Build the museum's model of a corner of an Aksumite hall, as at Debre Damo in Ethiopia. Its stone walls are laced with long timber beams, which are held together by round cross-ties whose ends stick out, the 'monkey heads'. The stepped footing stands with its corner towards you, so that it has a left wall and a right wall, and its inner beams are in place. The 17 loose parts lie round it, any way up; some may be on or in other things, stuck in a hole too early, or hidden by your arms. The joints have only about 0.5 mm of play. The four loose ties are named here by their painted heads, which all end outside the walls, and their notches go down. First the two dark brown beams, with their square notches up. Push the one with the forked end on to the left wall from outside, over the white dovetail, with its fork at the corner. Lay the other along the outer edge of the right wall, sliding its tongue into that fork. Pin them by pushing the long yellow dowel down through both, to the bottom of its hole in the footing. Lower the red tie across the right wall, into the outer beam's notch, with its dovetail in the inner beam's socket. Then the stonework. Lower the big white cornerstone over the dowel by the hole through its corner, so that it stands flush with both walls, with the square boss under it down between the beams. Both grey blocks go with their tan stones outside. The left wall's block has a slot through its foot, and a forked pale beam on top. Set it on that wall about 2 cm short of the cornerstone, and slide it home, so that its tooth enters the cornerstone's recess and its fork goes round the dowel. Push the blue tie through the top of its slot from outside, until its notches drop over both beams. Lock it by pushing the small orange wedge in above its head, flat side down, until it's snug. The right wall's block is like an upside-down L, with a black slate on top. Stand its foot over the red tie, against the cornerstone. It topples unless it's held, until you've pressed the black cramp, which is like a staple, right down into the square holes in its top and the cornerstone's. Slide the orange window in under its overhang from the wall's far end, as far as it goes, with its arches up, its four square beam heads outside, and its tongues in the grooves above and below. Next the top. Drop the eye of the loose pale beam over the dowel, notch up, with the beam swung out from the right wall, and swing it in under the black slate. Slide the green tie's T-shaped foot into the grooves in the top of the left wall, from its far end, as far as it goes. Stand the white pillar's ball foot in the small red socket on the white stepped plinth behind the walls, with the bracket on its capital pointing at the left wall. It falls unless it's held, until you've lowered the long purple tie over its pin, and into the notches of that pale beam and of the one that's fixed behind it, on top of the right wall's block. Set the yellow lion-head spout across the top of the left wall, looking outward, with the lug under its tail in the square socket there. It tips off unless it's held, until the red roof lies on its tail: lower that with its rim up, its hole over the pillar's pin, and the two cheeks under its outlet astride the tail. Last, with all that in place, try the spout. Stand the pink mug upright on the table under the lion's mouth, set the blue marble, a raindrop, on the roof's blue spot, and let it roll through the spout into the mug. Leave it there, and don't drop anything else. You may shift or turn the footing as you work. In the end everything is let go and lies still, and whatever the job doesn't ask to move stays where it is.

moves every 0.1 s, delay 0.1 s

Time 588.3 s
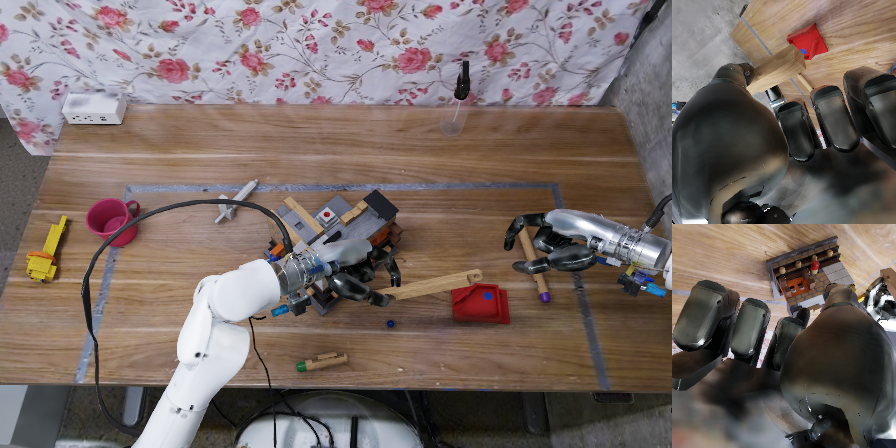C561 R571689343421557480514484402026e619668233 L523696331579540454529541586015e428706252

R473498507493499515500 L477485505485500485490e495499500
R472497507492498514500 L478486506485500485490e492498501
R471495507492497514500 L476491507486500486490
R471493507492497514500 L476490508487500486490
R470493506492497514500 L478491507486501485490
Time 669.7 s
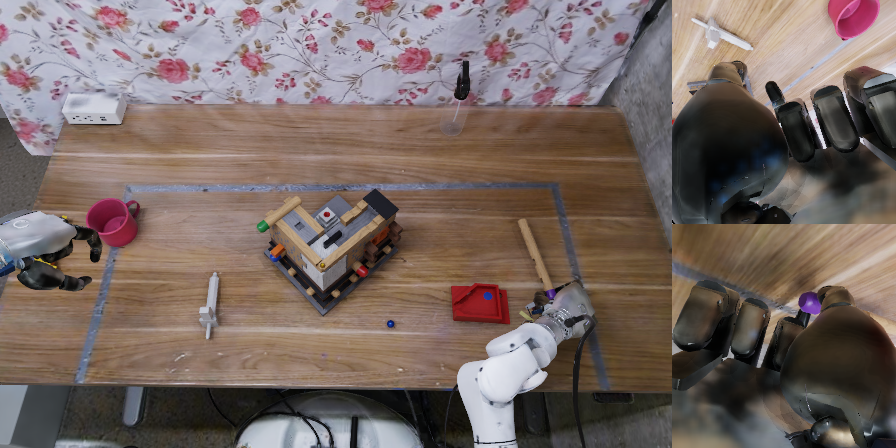C561 R613748352501581559401510488017e562711228 L400692339526597498509500600027e370660222

R499496502
R499496502
R500496502
R500497502
R500498501
hold
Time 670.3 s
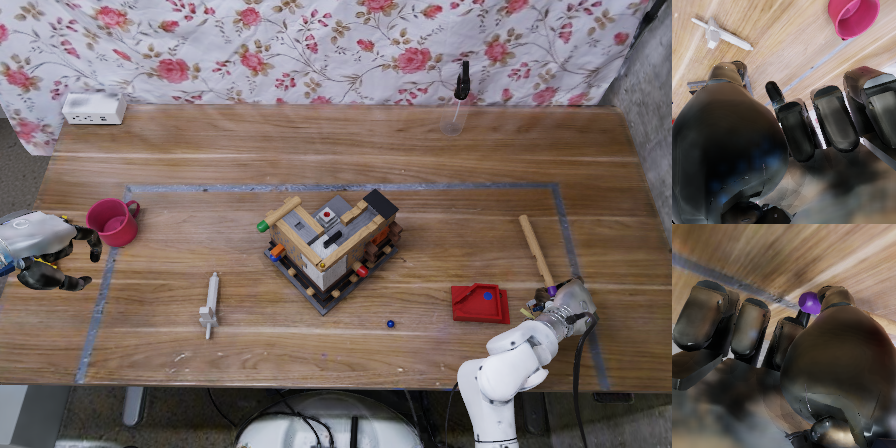C561 R613748352501581559401510488017e563711228 L400692339526597498509500600027e370661222

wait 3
L502503500504505505500
L504506500509510510500
L508509498511513511500
L510511497512513510500
L512513497512512510500
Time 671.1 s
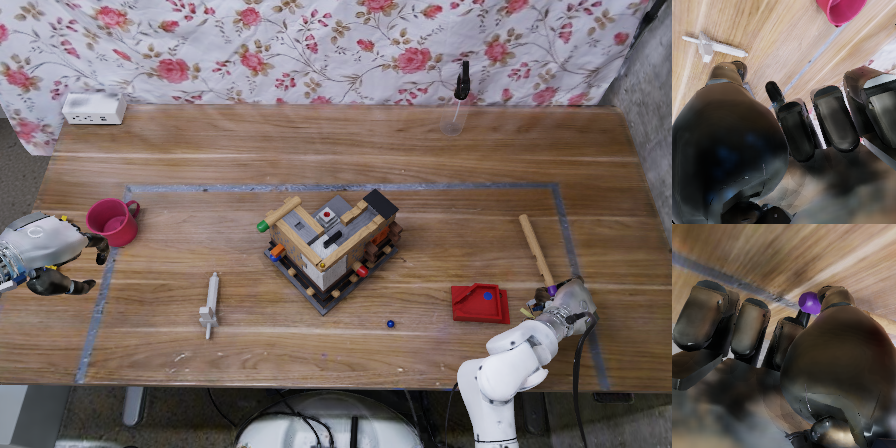C561 R613747352501581559401510488017e563711228 L402696339511599509525488596027e371663220

L513513498512512510500
L515513498512512510500
L515513498512512510500
L516513497512513510500
L516513497512513510500
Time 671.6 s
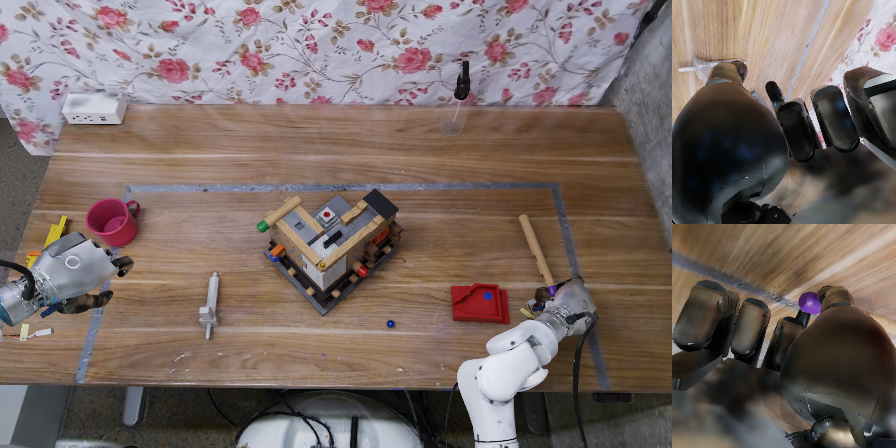C561 R613747352501581559401510488017e563711228 L408705337495595529548477584027e375672217

L516514498513512510500
L517514498513512510500
L519514497512512509500
L519514496512513510500
L519516495512513510500
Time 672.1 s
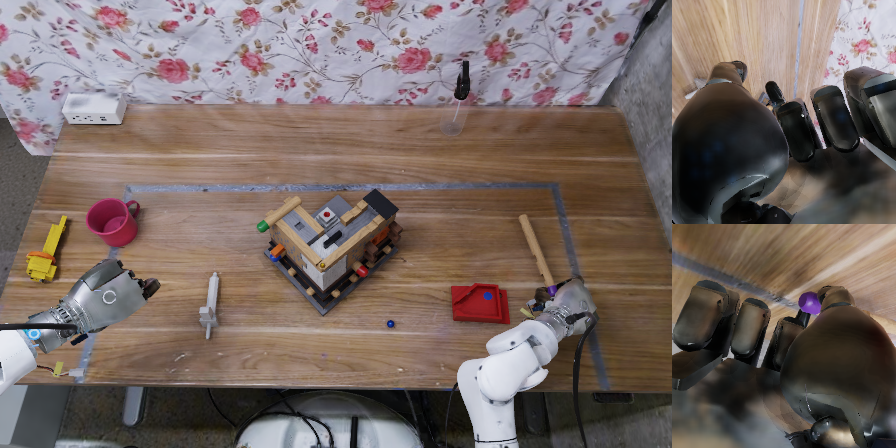C561 R613747352501581559401510488017e563711228 L414712337485584553570472565027e381680212

L519520493511512510500
L519523491510512510500
L519525490509512510500
L519526489509512510500
L518526489509513511500
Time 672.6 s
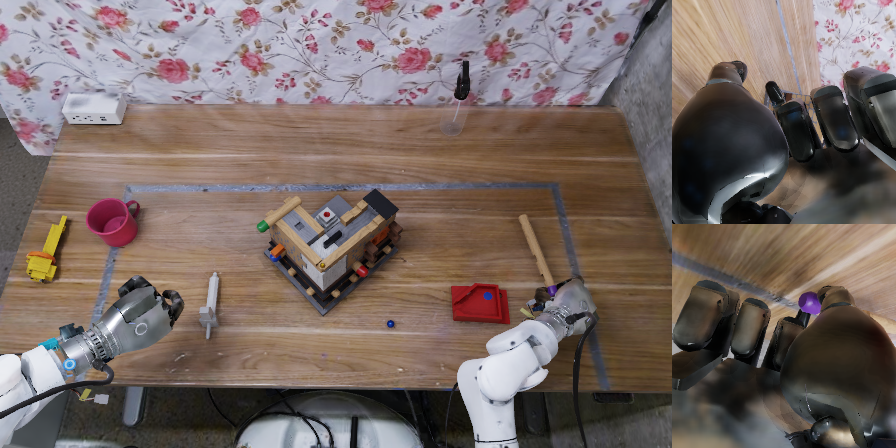C561 R613747352501581559401510488017e563711228 L422721336483566573587475543027e384681205

L518526489509513511500
L517527490509512511500
L516528491509512511500
L516528492510512511500
L515527493510512510500
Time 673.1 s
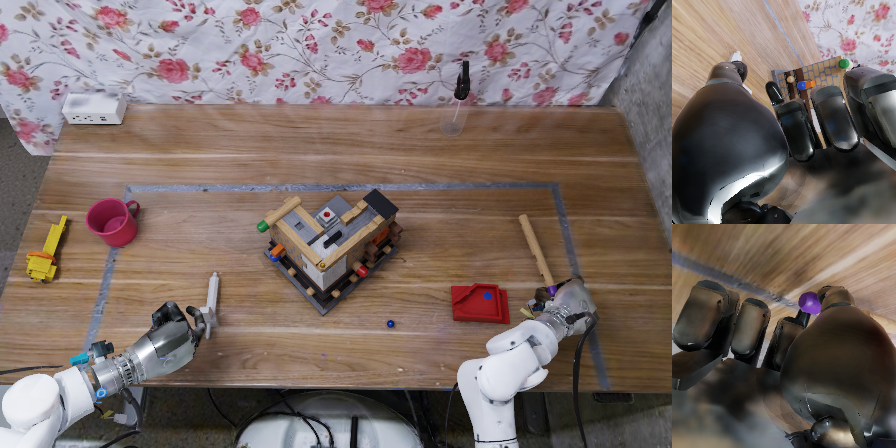C561 R613747352501581559401510488017e563711228 L430731333489546588598488518027e383679201

L513524494508511509500
L508518496505507507500
L505513501503504504500
L504509505503503503500
L503507507503502502500
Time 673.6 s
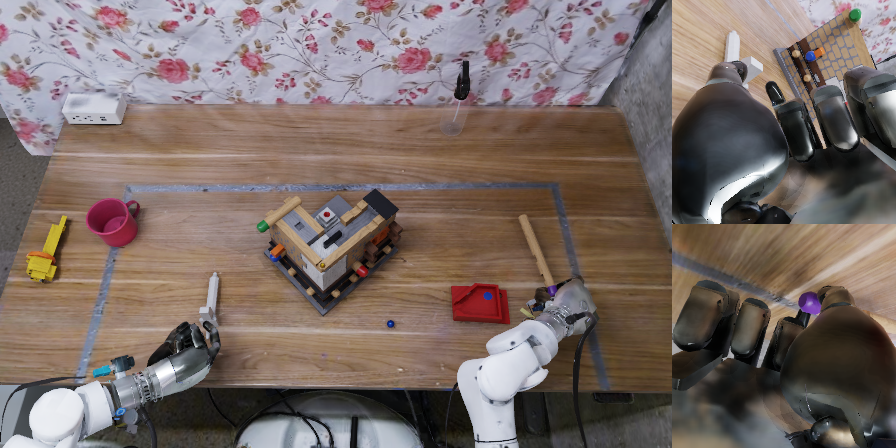C561 R613747352501581559401510488017e563711228 L434741331496537593600498505027e384680203

L502505507502502502500
L501504506502501502500
L501504506503501502500
L502505506502502501500e496499509
L501504505e495497509
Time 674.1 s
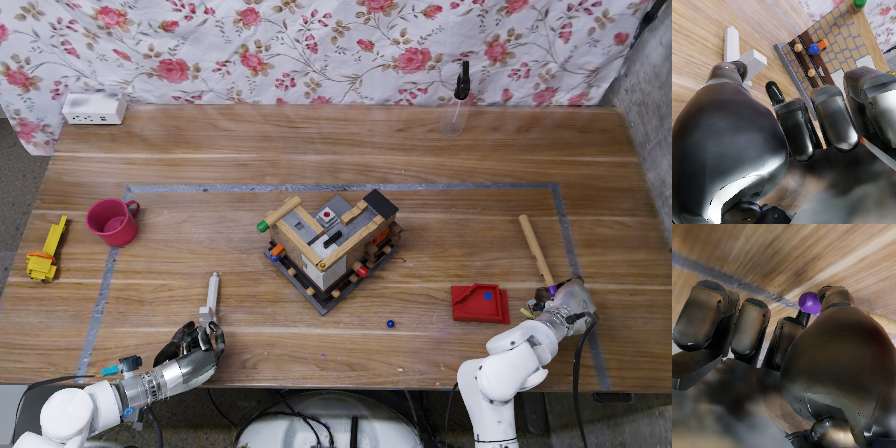C561 R613747352501581559401510488017e563711228 L436744332498534594600500502027e384681205

L499500505
L499498504
L499498504
L499498503
L498498503
L499499502
L499499502
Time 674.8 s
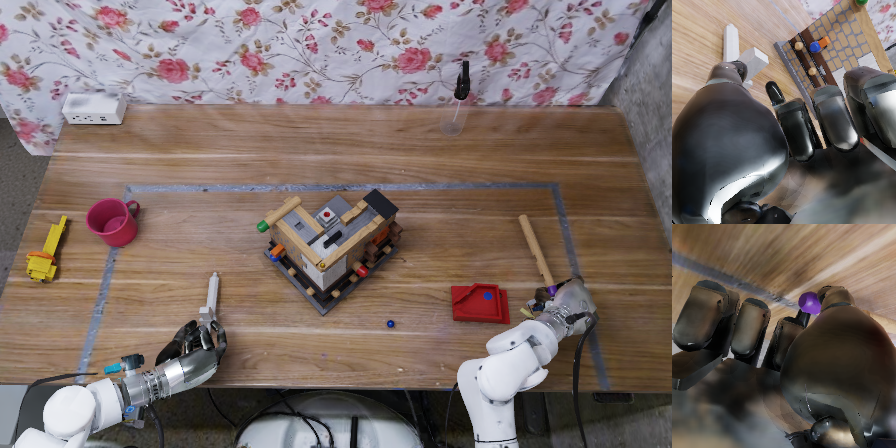C561 R613747352501581559401510488017e563711228 L436744333498534594600500502027e383681207

hold
hold
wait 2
L499504505501500500500
L499507508
L500508509
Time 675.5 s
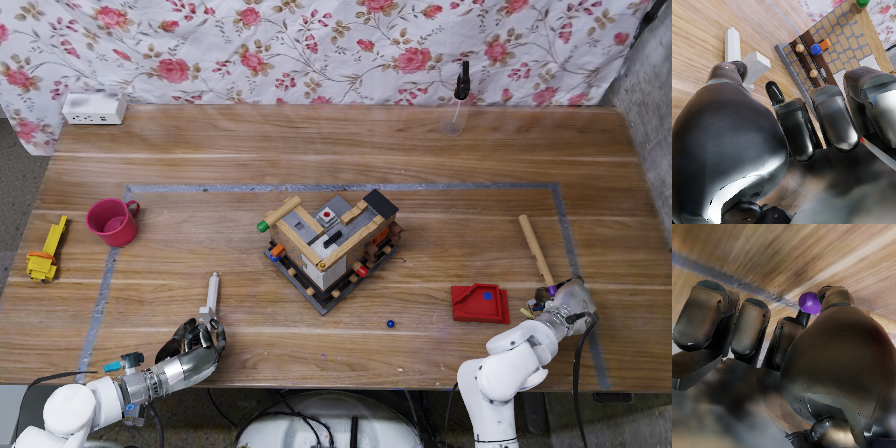C561 R613747352501581559401510488017e563711228 L435746335498533594600500502027e383682208

L501503506
L501502505
L501503505e498499507
L501505506e498500509
L500505506
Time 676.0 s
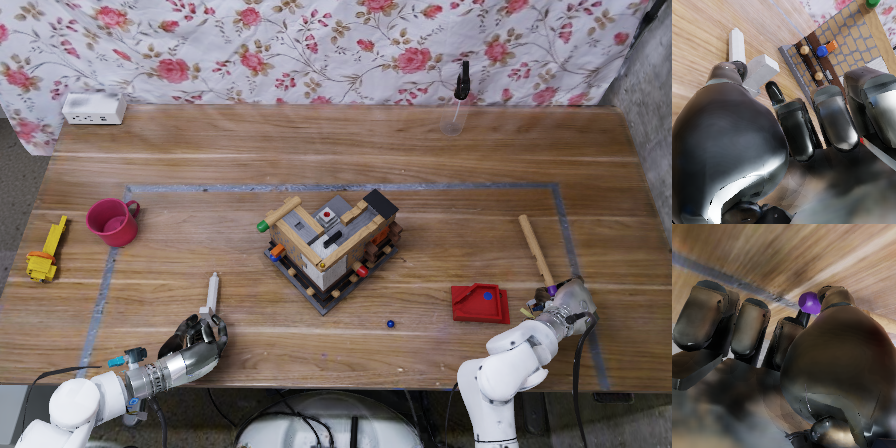C561 R613747352501581559401510488017e563711228 L436748337498533594600500502027e384683211

L500505507
L501503504
L501500502
hold
hold
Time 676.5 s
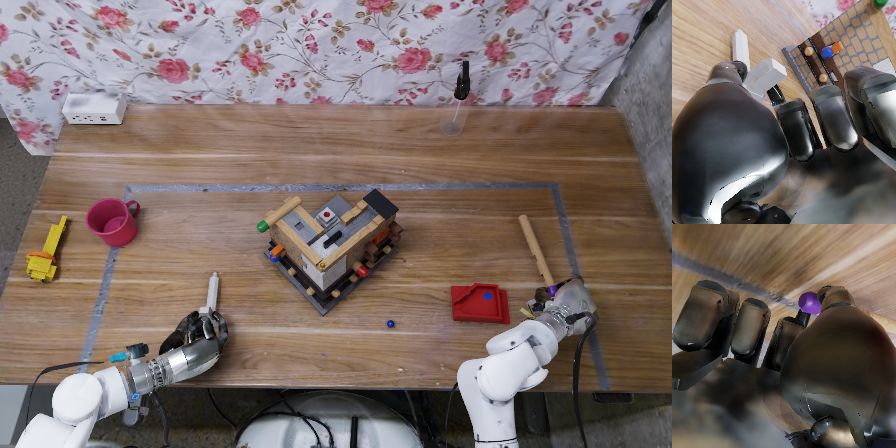C561 R613747352501581559401510488017e563711228 L435749339498533594600500502027e384684213

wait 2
L501500500500500500472
L501500500500500500472
L501500500500500500489
L501500500500500500488
L501500500500500500488
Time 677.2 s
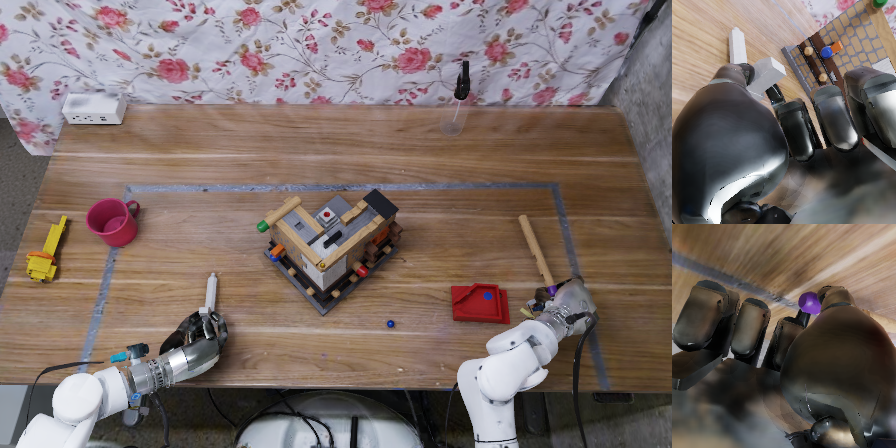C561 R613747352501581559401510488017e563711228 L436749339498533594600500502015e383683213

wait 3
L500490500
L500480500
L499475498
L499479494
L500490494
L500500494
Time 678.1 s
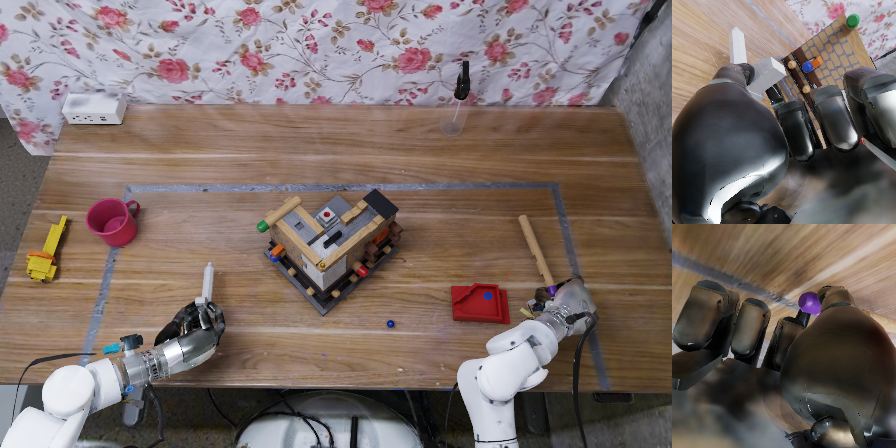C561 R613747352501581559401510488017e563711228 L436737341498531595600500502015e381680212

L499506494
L499505495
L499504496
L499504496
L499503497
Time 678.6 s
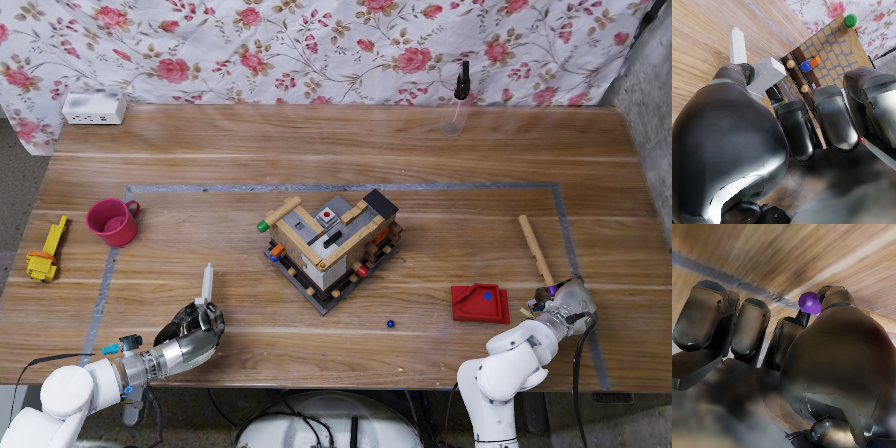C561 R613747352501581559401510488017e563711228 L436738340498532595600500502015e381679212

L500502498
hold
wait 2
L500476500
L500452501
L505438505
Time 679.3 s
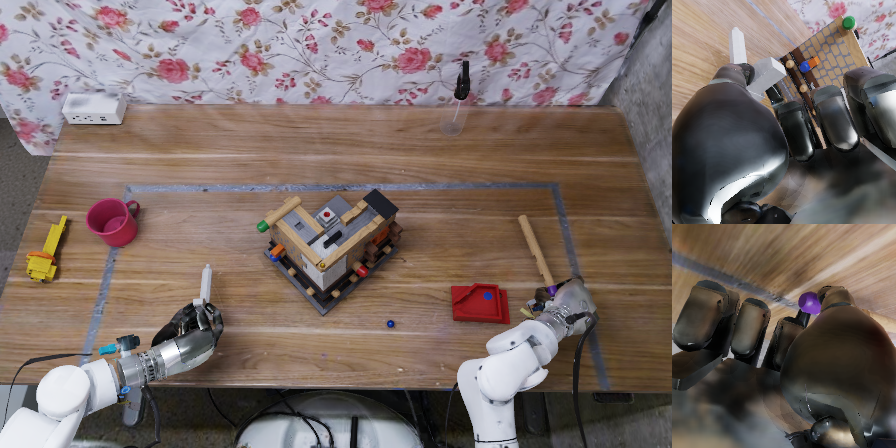C561 R613747352501581559401510488017e563711228 L435730340498533594600499503015e379677212

L510441507
L515444512498496496490
L516445516496491491490e493492516
L517447520496488489490e496498522
L516450522496488490490
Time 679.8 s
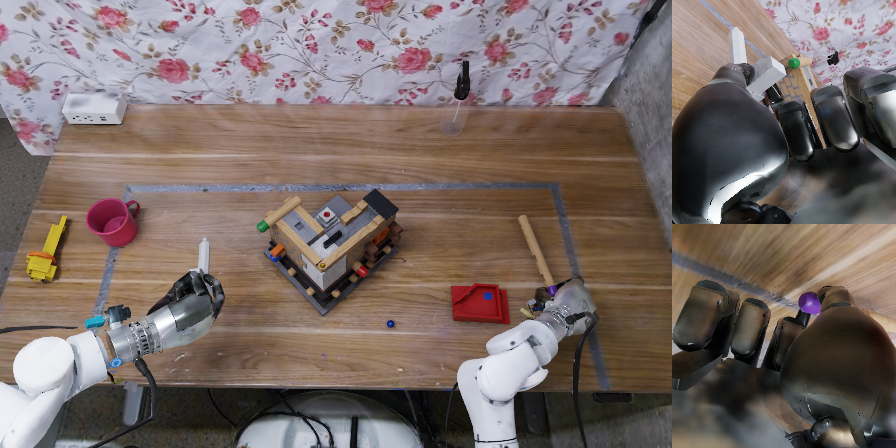C561 R613747352501581559401510488017e563711228 L441706344491542590598489515015e376672216

L517455522495488489490
L517456523496488488490
L517459524497487488490
L516461524497487488490
L517463523497488488490
